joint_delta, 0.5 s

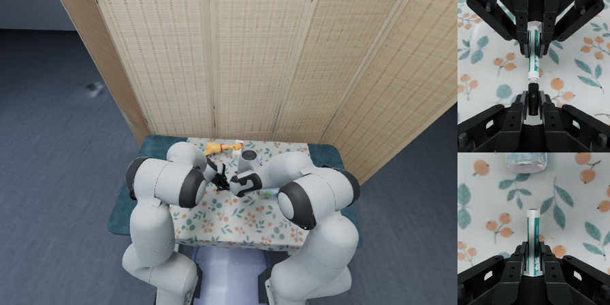R joints 10 15 14 -138 -7 154 76, 455 -37 77, 2 2 -100, -100 4 -2, 15. L joints -16 17 2 -137 -67 140 92, 458 50 77, -3 -60 -80, -100 3 1, 15. Camera -90 28 1098, 62 2 -79, 6 -100 2

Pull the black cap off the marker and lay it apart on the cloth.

R504487454457512517650485 L551501540481547479549485
